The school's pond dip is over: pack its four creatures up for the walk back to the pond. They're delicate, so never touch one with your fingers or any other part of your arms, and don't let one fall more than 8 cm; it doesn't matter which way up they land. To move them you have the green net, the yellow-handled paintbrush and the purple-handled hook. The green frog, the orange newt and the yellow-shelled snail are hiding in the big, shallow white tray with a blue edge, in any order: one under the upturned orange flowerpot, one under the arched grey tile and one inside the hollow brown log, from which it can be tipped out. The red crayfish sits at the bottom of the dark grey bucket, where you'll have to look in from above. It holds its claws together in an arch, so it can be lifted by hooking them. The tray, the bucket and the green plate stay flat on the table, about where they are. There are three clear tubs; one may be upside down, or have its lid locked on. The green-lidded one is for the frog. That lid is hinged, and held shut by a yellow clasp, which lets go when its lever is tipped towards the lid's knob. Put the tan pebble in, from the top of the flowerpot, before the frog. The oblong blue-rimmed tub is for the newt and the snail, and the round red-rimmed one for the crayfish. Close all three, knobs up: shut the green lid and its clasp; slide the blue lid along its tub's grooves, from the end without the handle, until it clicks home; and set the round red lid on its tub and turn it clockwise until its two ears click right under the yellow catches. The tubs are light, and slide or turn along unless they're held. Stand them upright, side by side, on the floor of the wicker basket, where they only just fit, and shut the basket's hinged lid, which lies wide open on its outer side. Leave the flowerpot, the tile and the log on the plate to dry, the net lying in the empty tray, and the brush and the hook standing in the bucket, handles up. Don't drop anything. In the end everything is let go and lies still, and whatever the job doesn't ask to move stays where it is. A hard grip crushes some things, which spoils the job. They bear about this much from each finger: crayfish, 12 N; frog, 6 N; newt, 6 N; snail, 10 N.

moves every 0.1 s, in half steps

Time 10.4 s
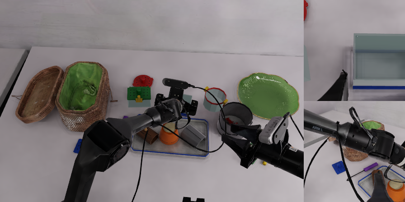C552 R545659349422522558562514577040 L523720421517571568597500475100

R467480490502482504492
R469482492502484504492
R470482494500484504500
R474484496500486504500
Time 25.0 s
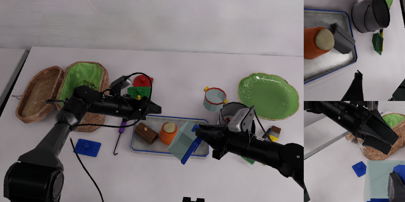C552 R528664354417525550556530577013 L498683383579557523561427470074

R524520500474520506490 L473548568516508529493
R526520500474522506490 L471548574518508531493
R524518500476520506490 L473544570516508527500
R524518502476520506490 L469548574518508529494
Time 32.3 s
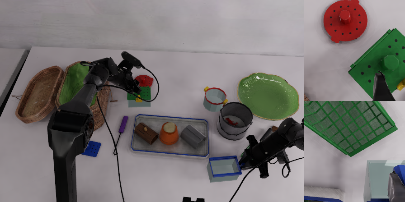C552 R574730361457590496512502401014 L482712433536584540573501432038

R500502498498500500516 L519542517498502502500
R510472499500500498513 L521550521
R521436511506498498500 L522544523
R527420516510498497500 L517528521
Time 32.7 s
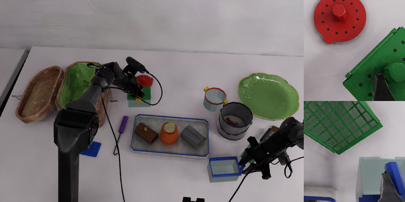C552 R575728358456590492514498401028 L485721435535586538572500431038

R521420515520486495500 L511512519
R513428509528474492500 L507508514
R504444504533464490500 L503504508
R498454504537460487500 L502502506
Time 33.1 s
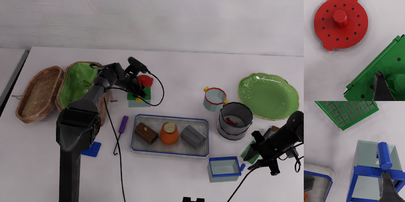C552 R576719358460591495527507404028 L486722437535585539572501431038

R494462504539458487500 L500500504500500498487
R492466503539458487500 L500500502500500498486
R492466503539458489500 L500500502500500500469
R492466507541458489500 L500498502500500500476
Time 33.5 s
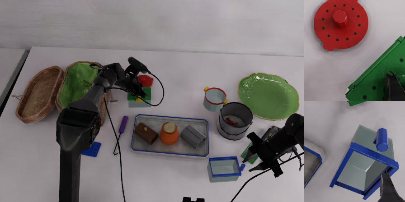C552 R574715355464593499549518415028 L486723437536585539572501431018

R493466509541460489500 L500498502500500498484
R492466507541460489500 L500500502500500500484
R492466507541460489500 L500500502500500500484
R492464507543458489500
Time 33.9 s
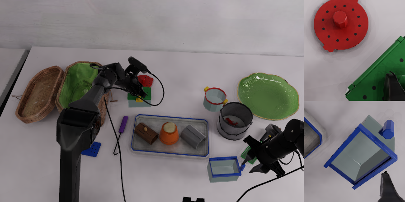C552 R572712352467594507567529432028 L486723437536585539572501431018

R493464509543458489500
R493462509543458489500
R490462507541458489500
R490462507541460489500
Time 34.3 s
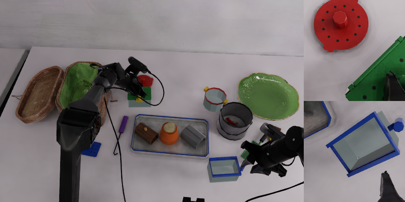C552 R571709350469594515582535455028 L486723438536585539572501431018

R490462507541460489500
R490460507543460489500
R490460507543458491500
R488460507543458491500
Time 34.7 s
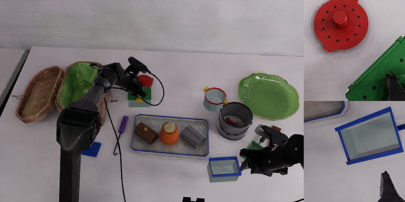C552 R569706348469592522591536481028 L486723438536585539572501431018

R488458507543458491500
R486456507544460493500
R486456507544460493500
R482456505542460493500
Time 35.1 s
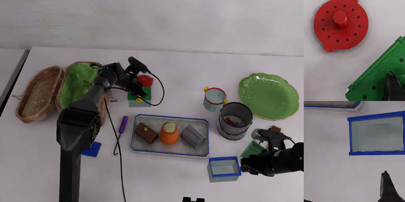C552 R568703346467590529594532508028 L486723438536585539572501431018

R487462509534472496500
R487462509532474498500
R489462509532476498500
R489462509532476498500
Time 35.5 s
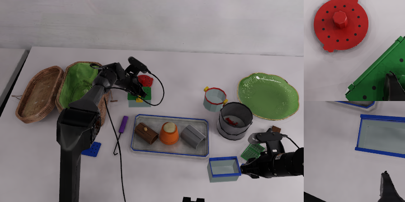C552 R566700344464587533592527527028 L486723438536585539572501431018

R488462507532476498500
R490462507532474498500
R490462507532476498500
R493466509524484498500
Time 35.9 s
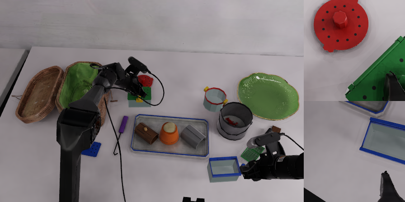C552 R565698343461584537588522543028 L486723438536585539572501431018

R495472508518492501500
R497476508514498503500
R497476508512500503500
R497476508512502503500
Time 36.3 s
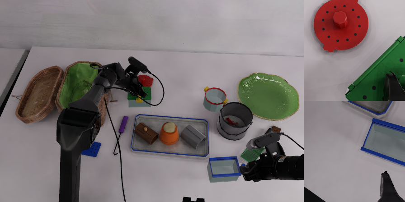C552 R565698343461584538587520545028 L486723438536585539572501431018

R497476510510502503500
R497478510510502503500
R499482510508502501500
R501488508506502502500
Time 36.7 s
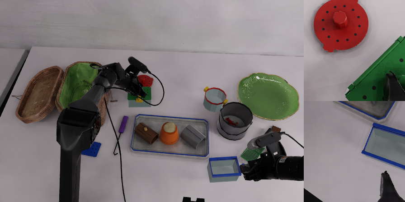C552 R565696344460582540587520546028 L486723438536585539572501431018

R500492506
R500496504
hold
hold
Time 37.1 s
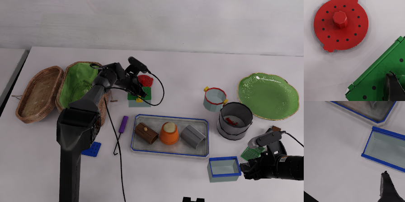C552 R564695344460582542587519546028 L486723438536585539572501431018

hold
hold
L500470496
L500440494
L500438494
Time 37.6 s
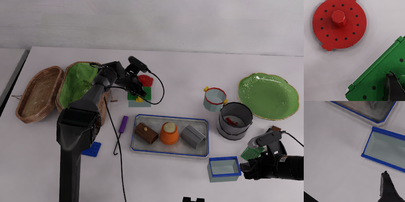C552 R564695344460582542587519546028 L486721437535586537572500431018

L502436468502496500490
L506440443504492498490
L509446427504490498490
L513456423506488498490
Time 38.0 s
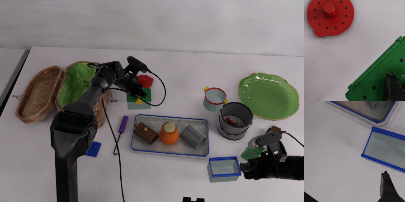C552 R565695344460582542587519546028 L487714428534587537574499433018

L513460421508488497490
L512464419508488499490
L510468443508490499490
L510468443508490497490
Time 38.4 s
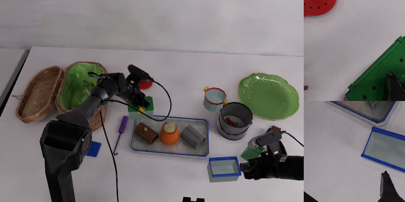C552 R565695344460582542587519546028 L488711415531587539578500437018

L510468435508490497490
L511468421506488498490
L510472441506490498490
L508472441506490498490
